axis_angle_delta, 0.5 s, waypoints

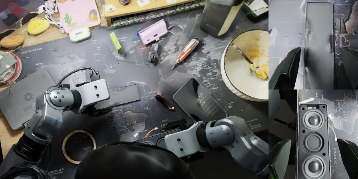R 120 -68 73, -23 60 -77, 93 36 0, 63. L 218 106 21, 22 -60 -77, -93 -36 2, 57. Camera 120 16 727, 19 2 -98, 13 -99 0

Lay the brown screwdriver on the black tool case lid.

right position: 0.0 0.0 0.0; gripper: 6.3
left position: 0.2 0.2 4.8; rotation: -0.95 0.26 -0.15 0.3; gripper: 5.8
